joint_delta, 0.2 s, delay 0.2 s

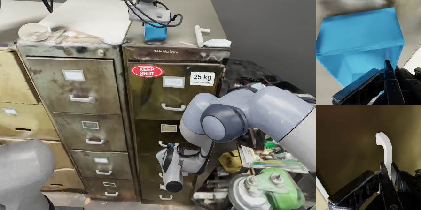R joints 44 78 6 -91 -133 119 88, 514 4 871, 90 5 -43, -43 16 -89, 13. L joints 25 10 -58 -102 44 128 -57, 652 128 1513, 57 14 -81, -12 99 9, 4. Camera -192 37 1828, 74 3 -67, 4 -100 0

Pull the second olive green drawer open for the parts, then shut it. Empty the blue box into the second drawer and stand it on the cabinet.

R503500496497493493506529 L497526507511503506499532
